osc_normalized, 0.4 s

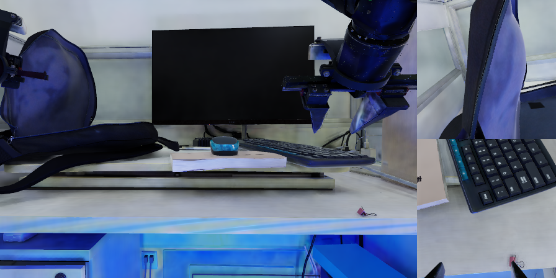R 348 -200 135, 74 -5 -68, -7 -100 0, 52. L 509 384 246, 97 24 8, 25 -96 -16, 5. Camera -35 -19 131, 100 1 -4, 0 -100 0

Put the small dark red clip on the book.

[-0.163, -0.199, -0.350, 0.005, 0.047, -0.065, -0.05, 0.000, -0.005, 0.001, 0.001, 0.000, -0.006, 1.00]
